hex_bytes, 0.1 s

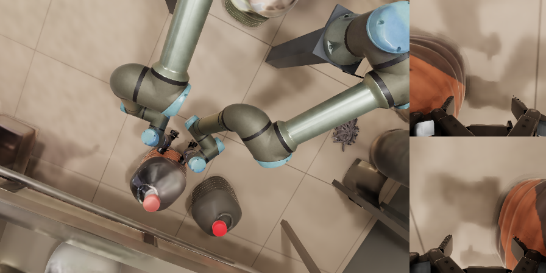R -48 1403 -399, -22 97 -4, -55 -16 -82, 88. L -118 1380 -355, 25 91 -32, 61 11 78, 87. Camera 1531, 4 97 -22, 100 -5 0

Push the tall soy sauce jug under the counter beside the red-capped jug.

7F382C7E18008008000007E97BD7E3800800800019
